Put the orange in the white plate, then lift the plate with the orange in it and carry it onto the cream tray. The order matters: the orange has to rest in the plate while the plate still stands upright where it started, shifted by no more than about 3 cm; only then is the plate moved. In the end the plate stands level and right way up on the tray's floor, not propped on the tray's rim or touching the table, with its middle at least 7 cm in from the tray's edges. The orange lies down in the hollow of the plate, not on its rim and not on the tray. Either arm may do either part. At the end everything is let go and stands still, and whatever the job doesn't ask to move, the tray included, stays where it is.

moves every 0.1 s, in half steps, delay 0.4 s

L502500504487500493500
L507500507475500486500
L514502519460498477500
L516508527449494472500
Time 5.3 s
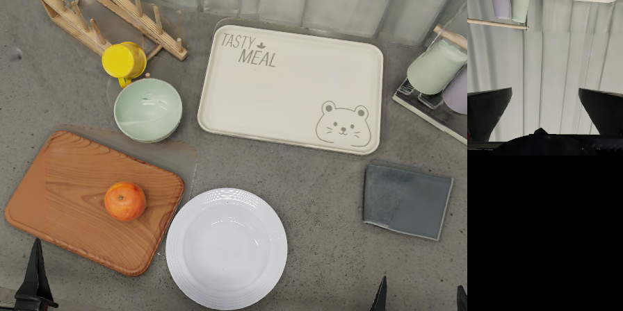C568 R558640263513507599401506512086 L430639277512509599401503512086

L517518535443488471500
L518524541441486471500
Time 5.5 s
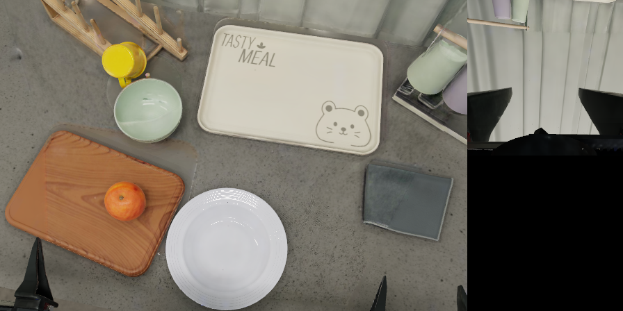C568 R558640263513507599401506512086 L430639278512516598401507511086

L522538544440482475500
L524546548440480477500
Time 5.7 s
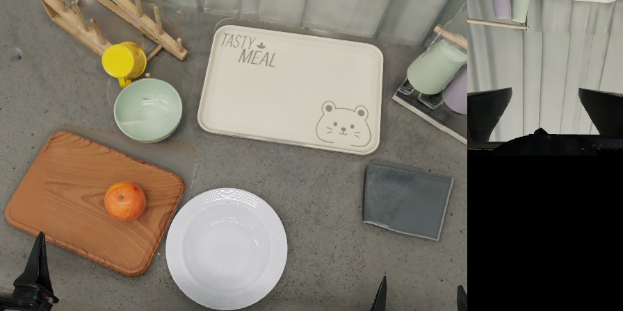C568 R558640263513507599401506512086 L432639280514531594402516509086

L526560550440478483500
L526570550441476487500
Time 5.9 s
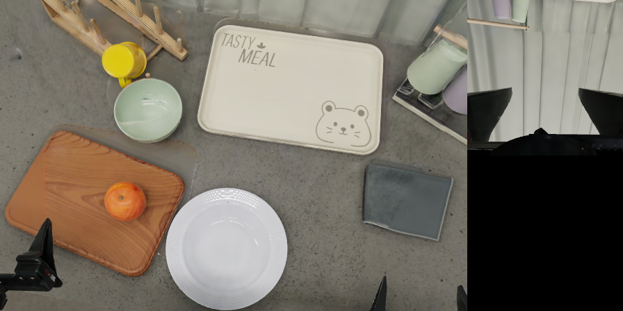C568 R558640263513507599401506512086 L434641284513547587403525501086

L530588544441472493500
L530598540441470495500
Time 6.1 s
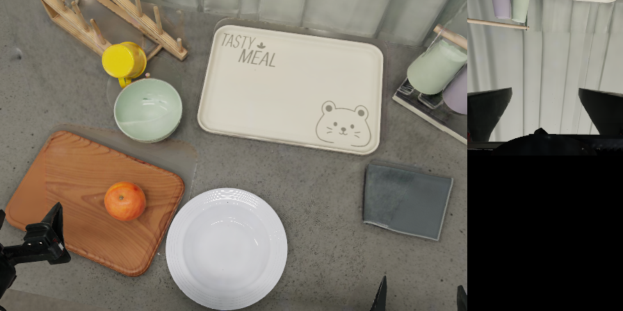C568 R558640263513507599401506512086 L437644289513562577405531491086

L527614530442468501500
L524624524442466507500
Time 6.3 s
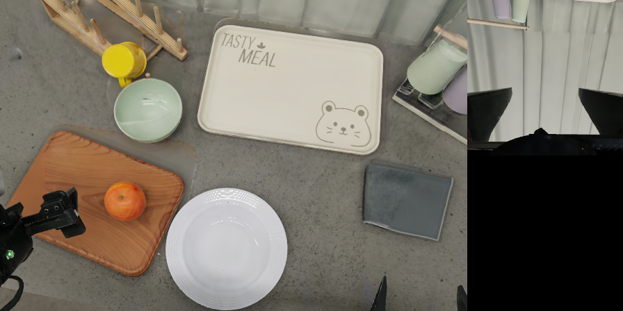C568 R558640263513507599401506512086 L439651294511576564408532479086

L519616508451470510500
L512600499459474512500
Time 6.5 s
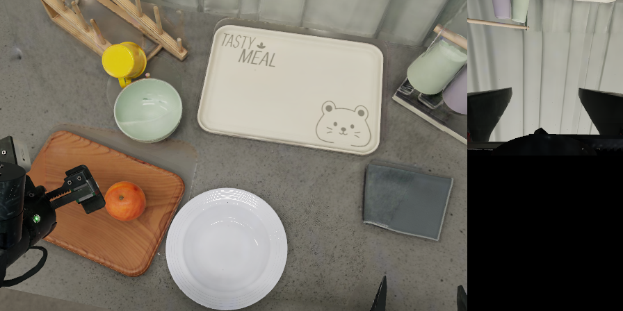C568 R558640263513507599401506512086 L443660299508587549410528466086

L506572495471480511500
L501556492479486510500
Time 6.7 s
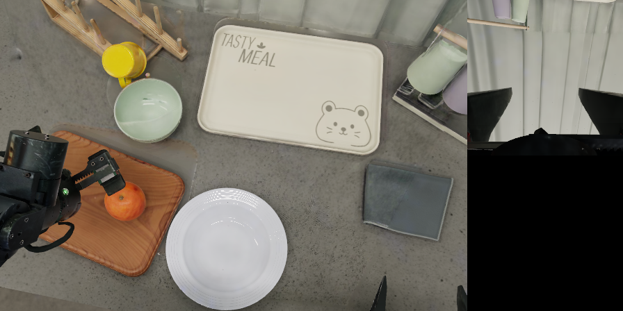C568 R558640263513507599401506512086 L446671302503594533414519453086

L495530490489492507500
L493514493495496506500
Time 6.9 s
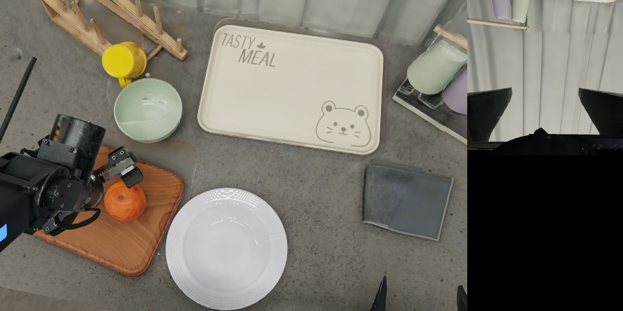C568 R558640263513507599401506512086 L447679302500597523416512446086

L494506495496498504500
L494506495496498504500
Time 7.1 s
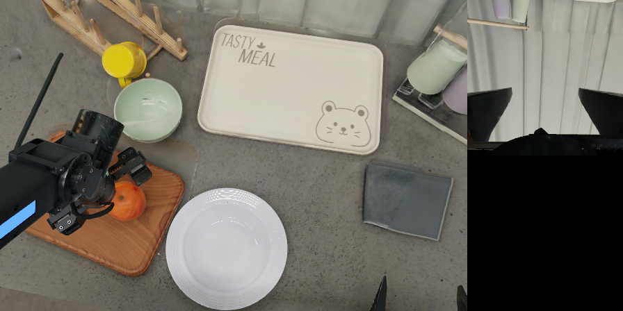C568 R558640263513507599401506512086 L449685303497599516419507441086

L494506495
L494506495496498504500
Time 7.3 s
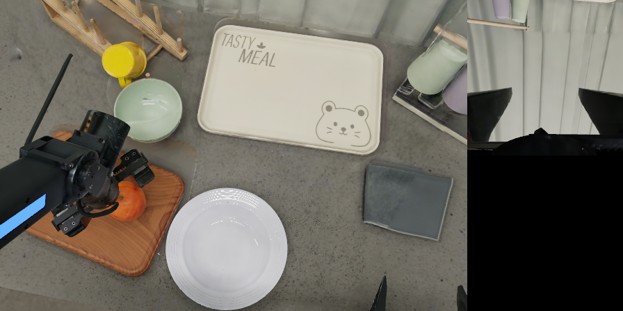C568 R558640263513507599401506512086 L449687302496599513420504440086

L495506494
L498504496
hold
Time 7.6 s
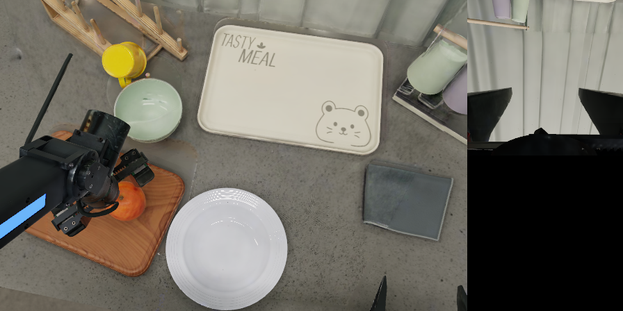C568 R558640263513507599401506512086 L449687302495599513420504440086

hold
hold
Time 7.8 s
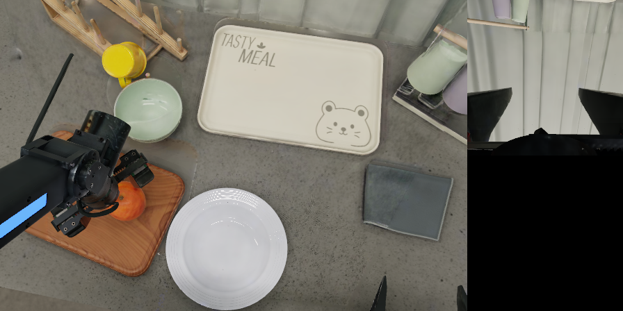C568 R558640263513507599401506512086 L448687302494599512421503439086

hold
L509514507
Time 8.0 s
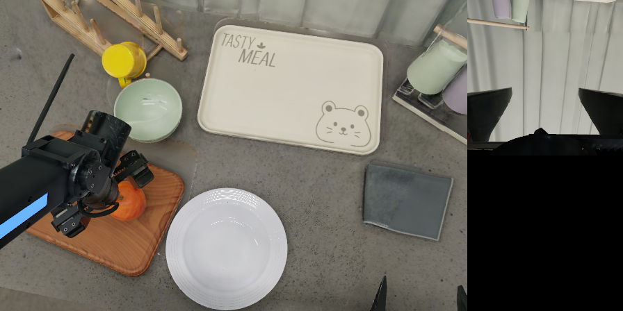C568 R558640263513507599401506512086 L448688302494599512421502439086

L515526515
L518542519
L514550523
L506558520
L501560516
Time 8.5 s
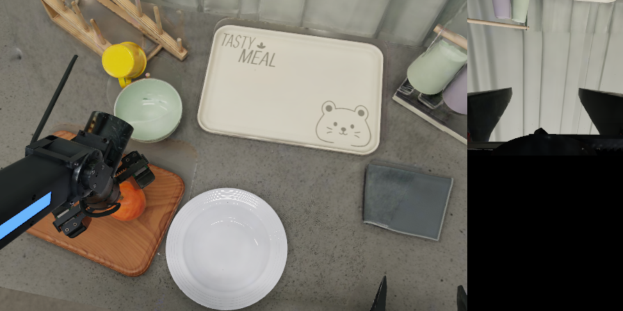C568 R558640263513507599401506512086 L449690302493599510421500439086

L499548514
L495538510
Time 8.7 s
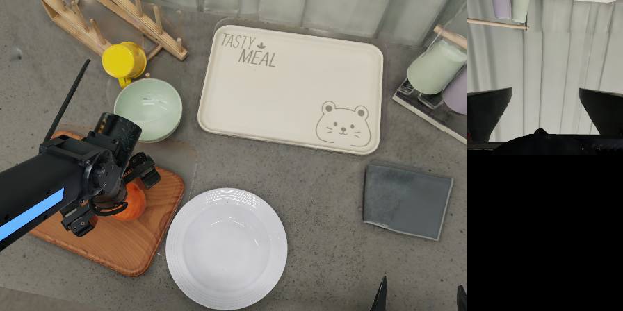C568 R558640263513507599401506512086 L450695304493599510421500439086

L497522510504500500469
L497512506502500500469
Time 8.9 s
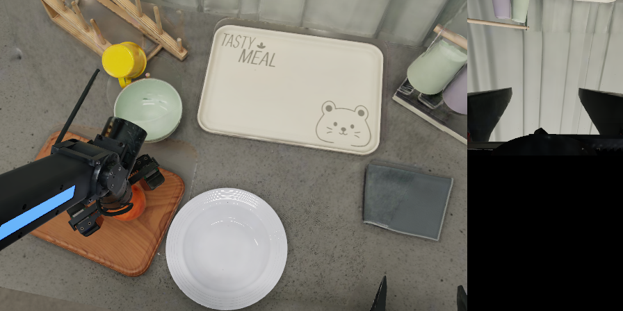C568 R558640263513507599401506512086 L451701305493599510421501439086

L498504504502502500481
L498502504502502500486
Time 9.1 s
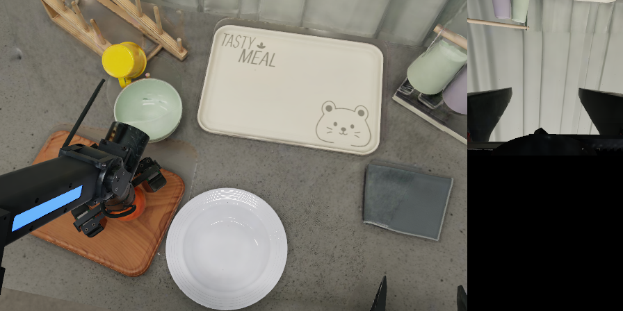C568 R558640263513507599401506512086 L450705305493599510421501439086

L498490504502500500487
L498480504500500500487
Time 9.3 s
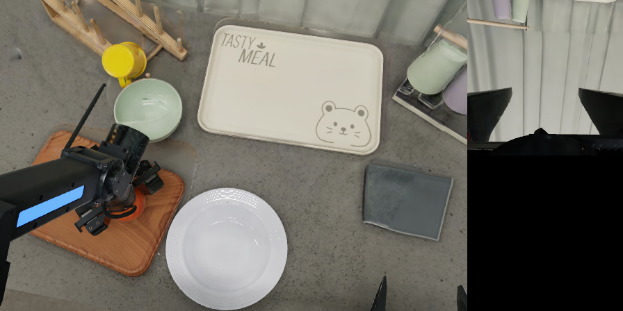C568 R558640263513507599401506512086 L450706305493599511421501439070

L504460502
L508444501
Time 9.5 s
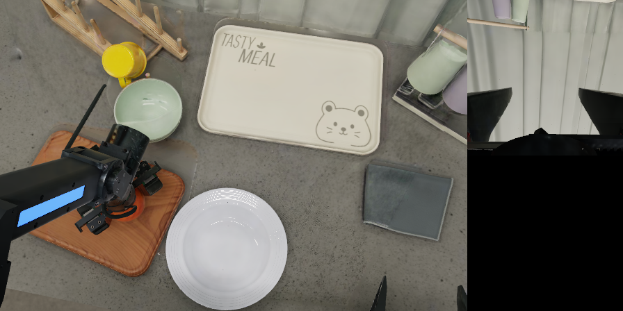C568 R558640263513507599401506512086 L450706305493599511421501439069

L518442496
L523450492
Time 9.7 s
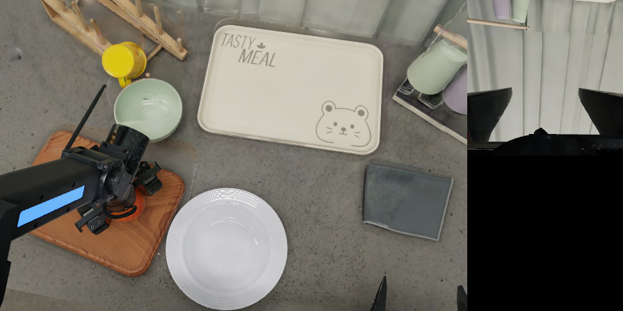C568 R558640263513507599401506512086 L450705305493599511421501439069

L517470492
L506486497
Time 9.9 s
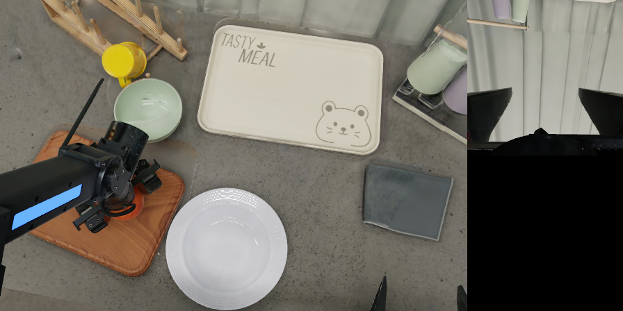C568 R558640263513507599401506512086 L450702305493599511421501439069

L498494502
L498496504
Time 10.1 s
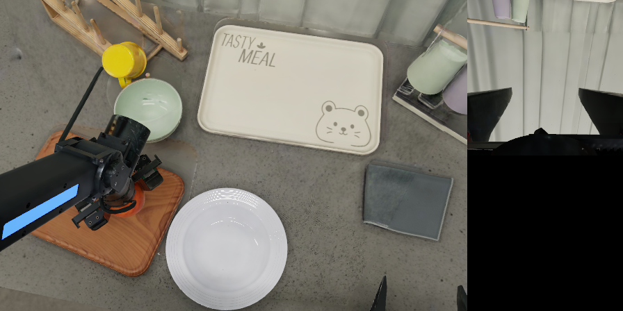C568 R558640263513507599401506512086 L453696305493599511421501439069

L498496504
L498496504
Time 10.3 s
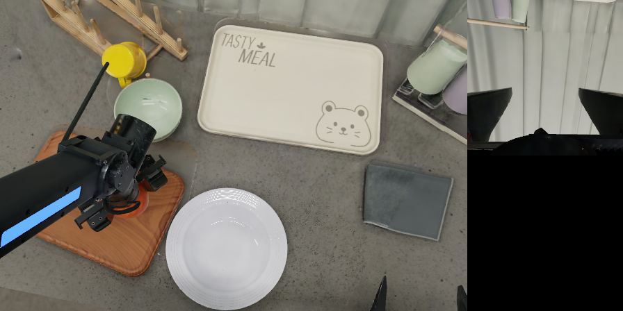C568 R558640263513507599401506512086 L454695304493599511421501439069

L498496502
L498496502
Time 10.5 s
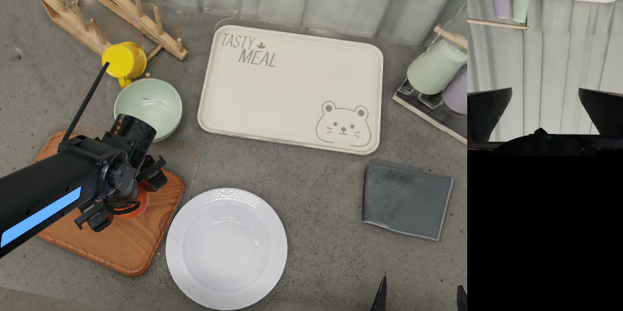C568 R558640263513507599401506512086 L454695304493599511421501439069

hold
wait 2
L523498492500500496490
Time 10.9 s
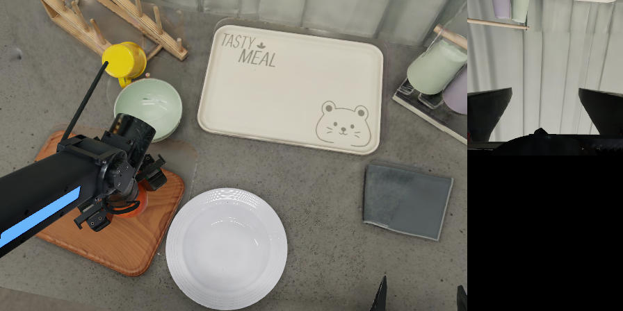C568 R558640263513507599401506512086 L454694304493599511421501439069

L545494482497500492490
L583494465493502489490
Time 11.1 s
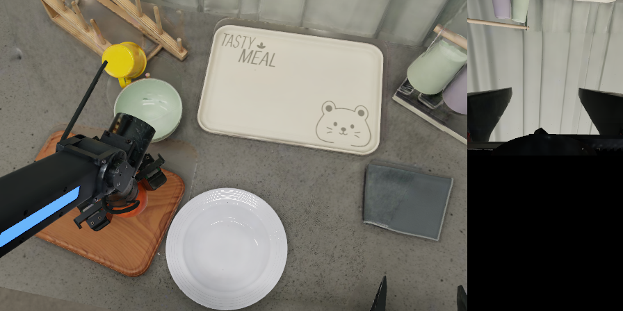C568 R558640263513507599401506512086 L454694304493599511421501439069

L608494452491502485490
L622502445489500485490
L620510443489498487490
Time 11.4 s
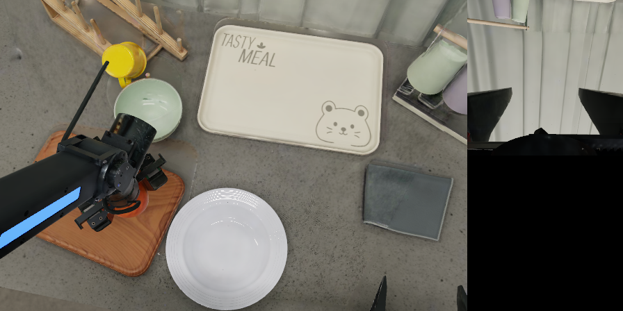C568 R558640263513507599401506512086 L456694304494599511421502439069

L616524444489498489490
L614532446489498489490
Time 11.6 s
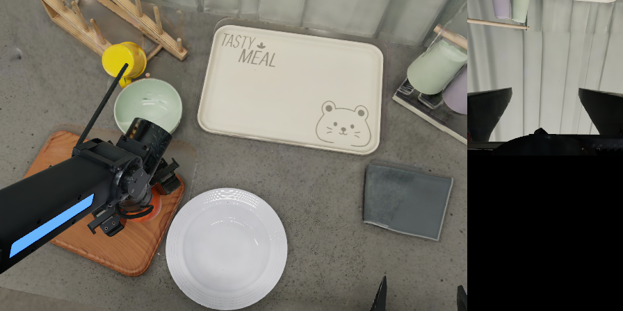C568 R558640263513507599401506512086 L466693300498599510420504440069

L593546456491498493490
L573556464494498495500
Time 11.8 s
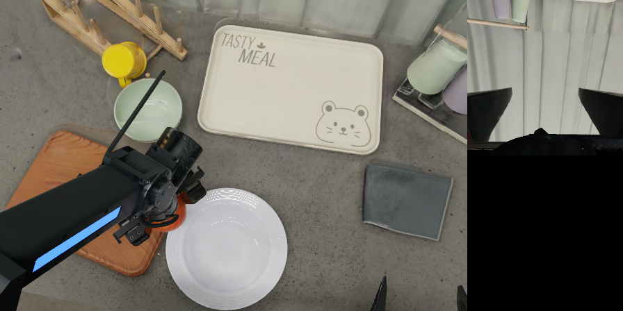C568 R558640263513507599401506512086 L475693297501600508420506440069

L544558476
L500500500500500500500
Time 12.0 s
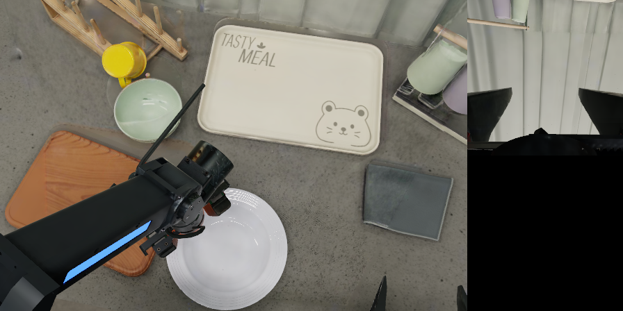C568 R558640263513507599401506512086 L485695292504600505420506440061

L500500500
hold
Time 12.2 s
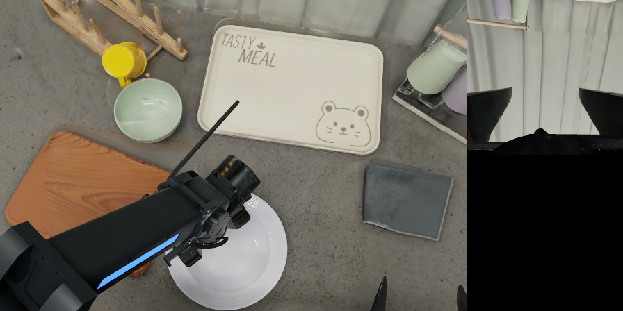C568 R558640263513507599401506512086 L493699288506600503420507440056

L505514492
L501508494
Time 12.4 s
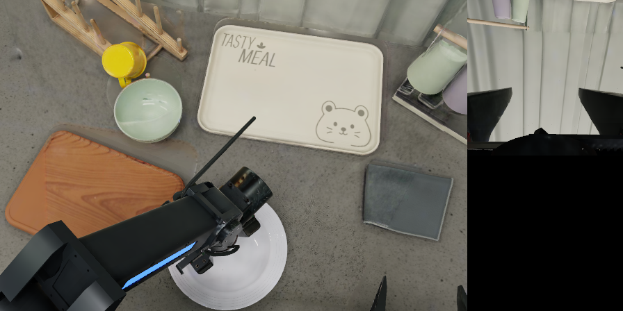C568 R558640263513507599401506512086 L497703286506600502421506440056

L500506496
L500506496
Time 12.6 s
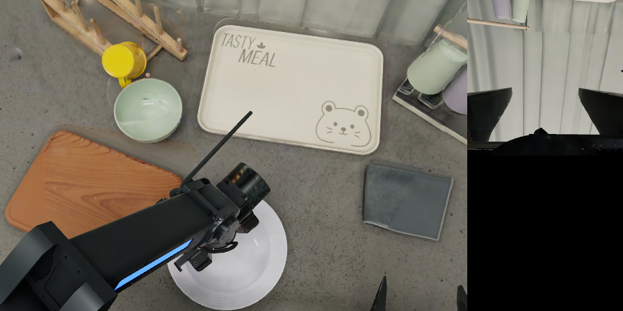C568 R558640263513507599401506512086 L497702287506600504421507439056

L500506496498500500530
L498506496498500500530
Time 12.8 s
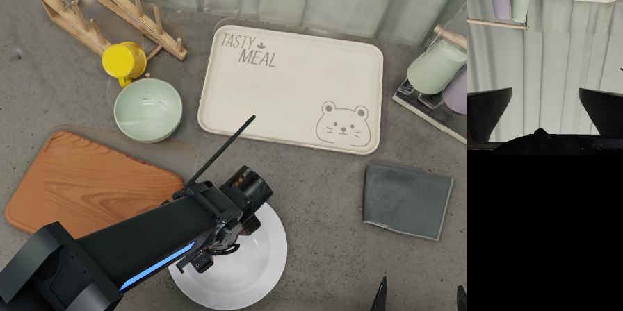C568 R558640263513507599401506512086 L497702287506600504421507440056

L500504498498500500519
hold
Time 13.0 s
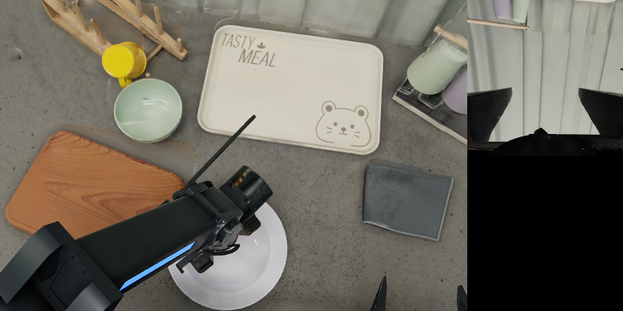C568 R558640263513507599401506512086 L497702287506600504421507440056

hold
hold
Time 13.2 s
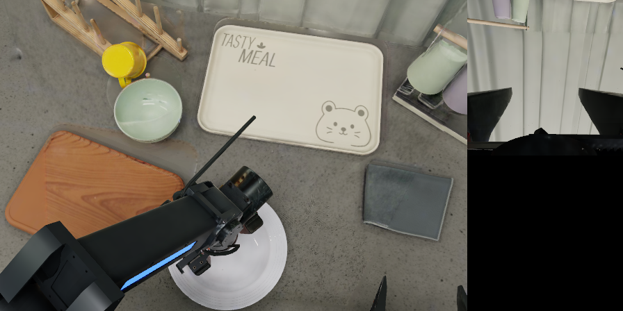C568 R558640263513507599401506512086 L497703287506600503421507440075

hold
hold
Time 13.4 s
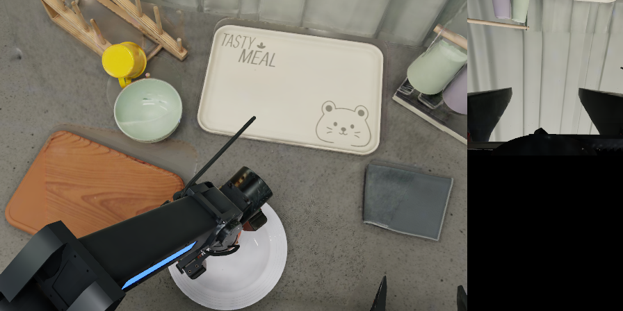C568 R558640263513507599401506512086 L497703286506600503421507440086

hold
hold
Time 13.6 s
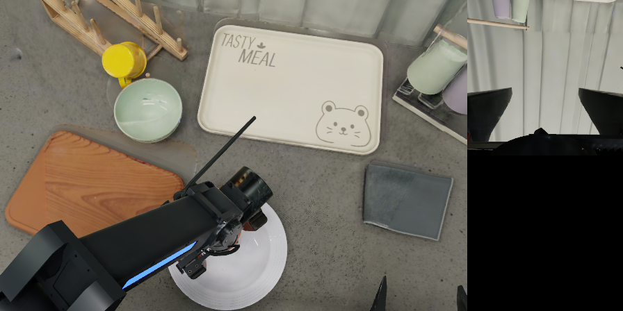C568 R558640263513507599401506512086 L497703286506600503421506440086

hold
L495502512
L494504529
L493516533500500498500
L492528527
L499528512
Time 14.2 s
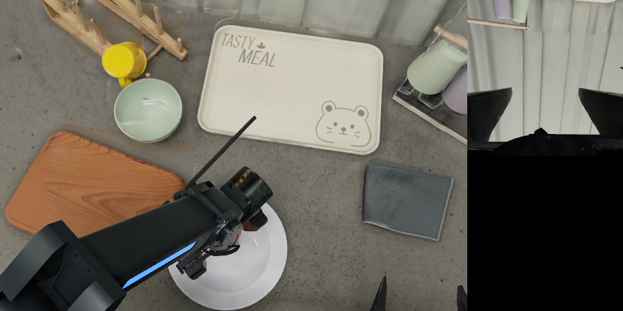C568 R558640263513507599401506512086 L497703287506600503421506440086

L505522508
L506510505502502498470
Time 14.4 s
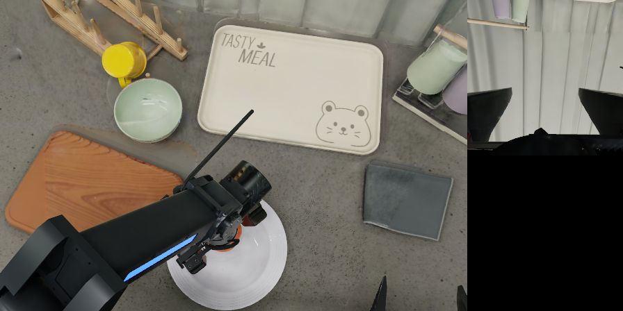C568 R558640263513507599401506512086 L496704290506600503421506439086

L504506504502500498470
L502500502500500498481
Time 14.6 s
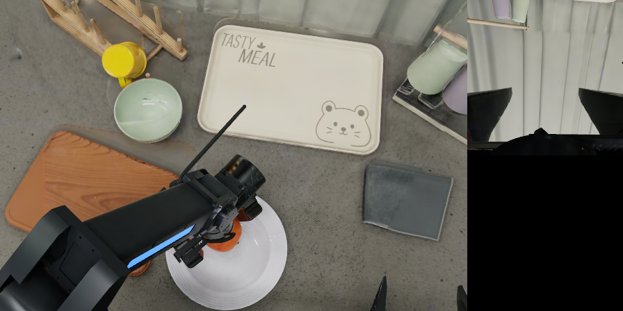C568 R558640263513507599401506512086 L495708291506600502421505439086

L502500502500500498485
L502488502500500498485
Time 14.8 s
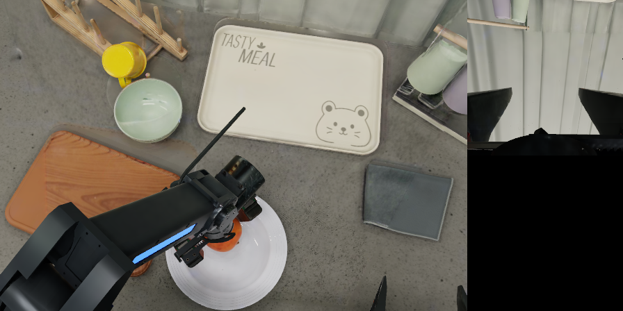C568 R558640263513507599401506512086 L495709292506600502421506439075

L502476502502502500485
L504462496
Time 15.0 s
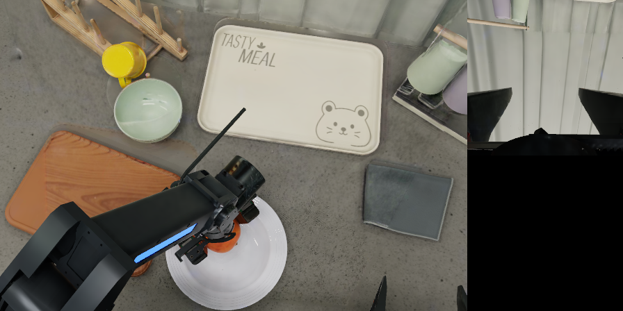C568 R558640263513507599401506512086 L495709292507600502421506439071

L507452491
L510466481
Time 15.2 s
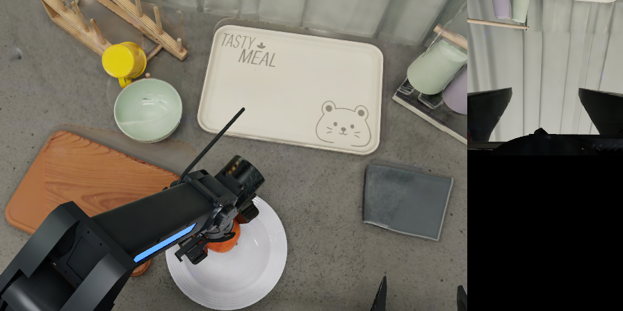C568 R558640263513507599401506512086 L495709292507600501421506439071

L512484471
L510506473
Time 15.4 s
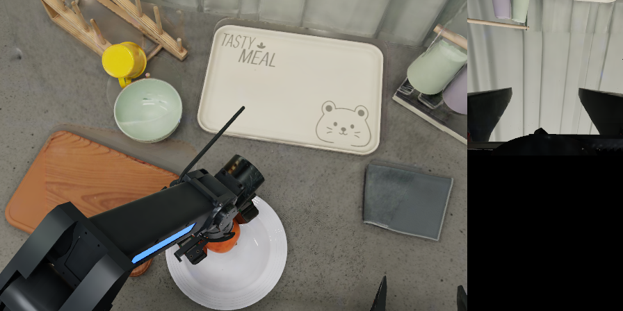C568 R558640263513507599401506512086 L495706292507600501421506439071

L509514483
L507516493
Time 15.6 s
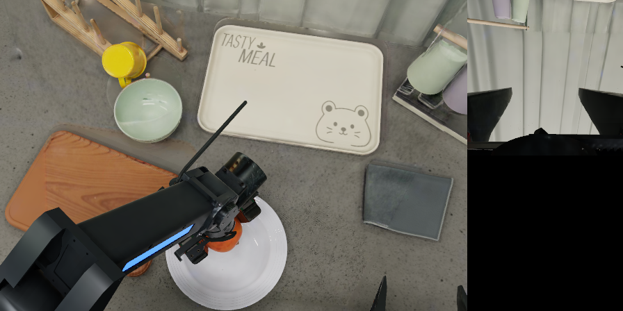C568 R558640263513507599401506512086 L496703291507600502421507440071

L506512495
L504512498
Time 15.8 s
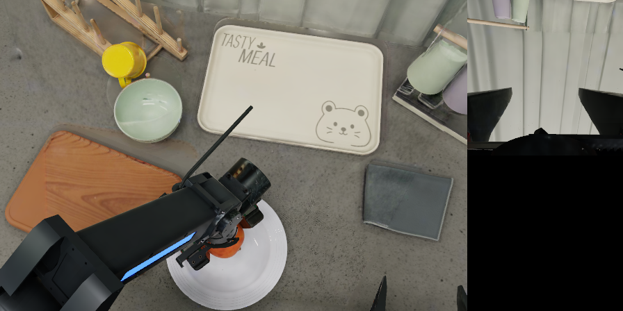C568 R558640263513507599401506512086 L497703288507600501420506440071

L502512502
L500514502
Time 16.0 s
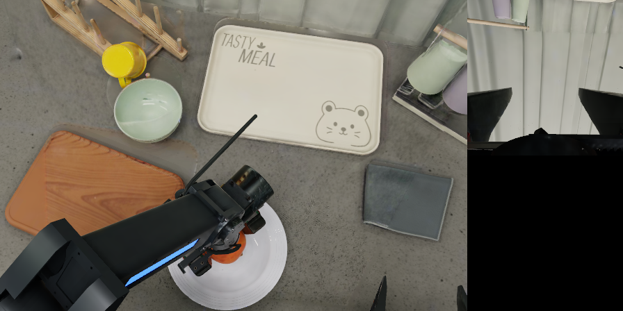C568 R558640263513507599401506512086 L498704286507600501421506440071

L500514500
L502512502
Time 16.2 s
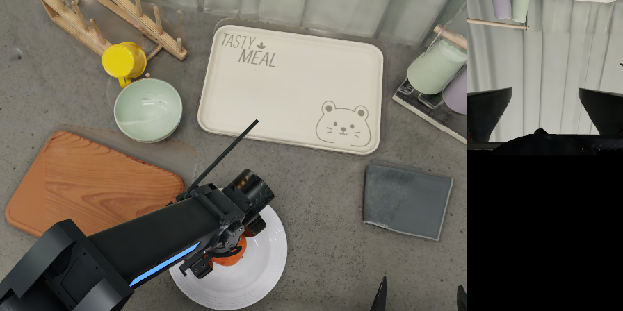C568 R558640263513507599401506512086 L498705285507600501421506440071

L502510502
L500506502
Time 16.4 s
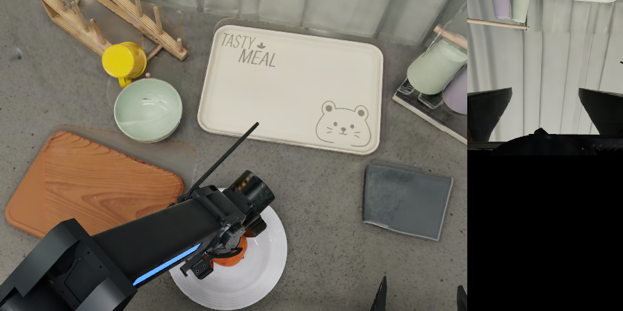C568 R558640263513507599401506512086 L498707285507600501421506440071

hold
hold
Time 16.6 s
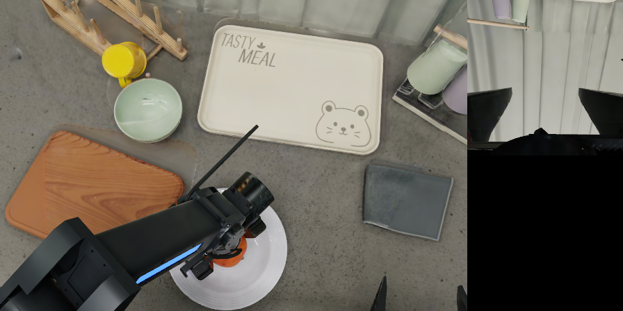C568 R558640263513507599401506512086 L498708285507600501421506440071

hold
R487506511495494512460 L500500502502498500517
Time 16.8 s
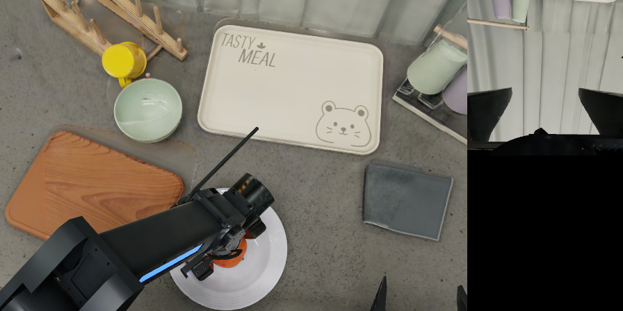C568 R558640263513507599401506512086 L498709285507600501421506440071

R476512522490488523460 L500500502500498500517
R459522536481482540471 L500488500500500500513
